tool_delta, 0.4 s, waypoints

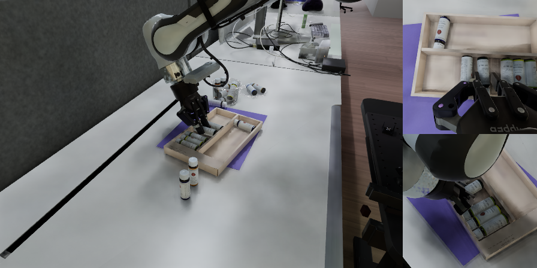R 6 451 713, 42 87 -26, -54 0 -84, 29. Camera 478, 0 55 83, 100 0 0

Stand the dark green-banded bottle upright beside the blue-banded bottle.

R496500504500500500471
